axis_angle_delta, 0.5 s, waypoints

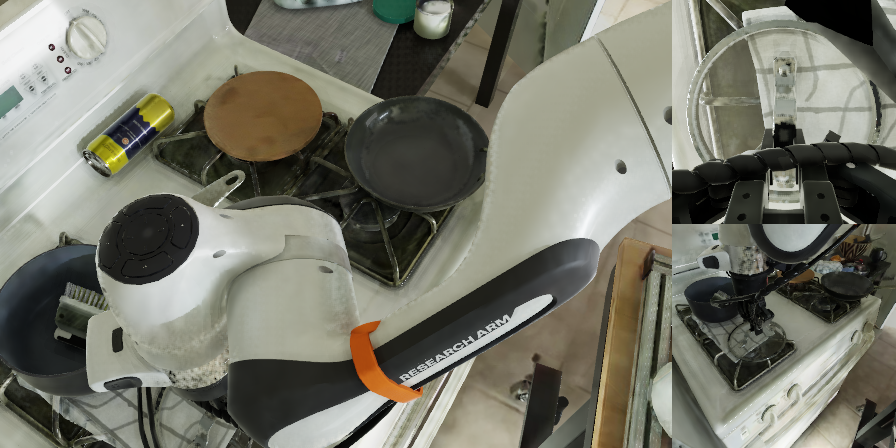R 577 286 85, 0 0 -100, 97 -22 0, 17. Camera 380 452 785, 20 -51 -84, -93 -36 0

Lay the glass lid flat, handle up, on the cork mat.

position: -0.9 0.1 4.7; rotation: 0.17 0.26 -0.95 0.5; gripper: 0.0
